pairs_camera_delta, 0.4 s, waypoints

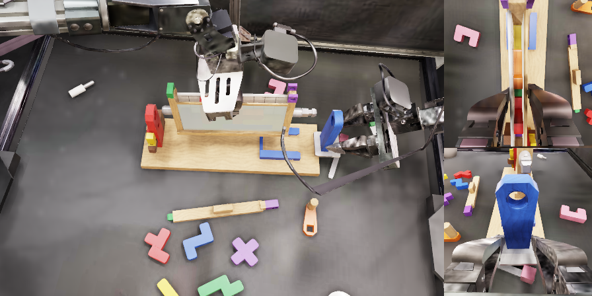R 203 -19 723, -86 18 47, 4 -90 43, 34. L 15 -73 648, 20 43 88, -5 90 -43, 19. Camera 699, -1 -43 -90

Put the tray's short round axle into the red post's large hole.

R: position x=+0 y=+0 z=+0 grip=-34 | L: position x=-3 y=+10 z=+8 rotation rx=-0.1 ry=-1.1 rz=+0.8 grip=-19
